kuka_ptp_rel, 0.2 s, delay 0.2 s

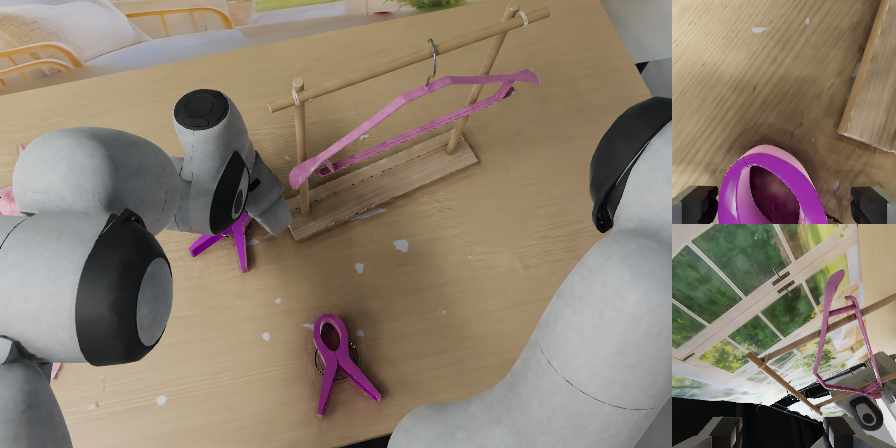R joints -40 32 -30 -120 85 53 13, 373 -552 277, 67 71 23, -19 47 -86, 44. L joints -18 38 -7 -116 2 157 79, 538 -46 26, 2 -8 -100, -87 -50 2, 75. Camera -4 -43 1070, 40 -11 -91, -27 -96 0

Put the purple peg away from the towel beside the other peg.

R: GRIP(44.7)
L: PTP_REL {A1 -0.04, A2 0.00, A3 0.04, A4 0.17, A5 -0.19, A6 -0.40, A7 0.02}
L: GRIP(35.7)
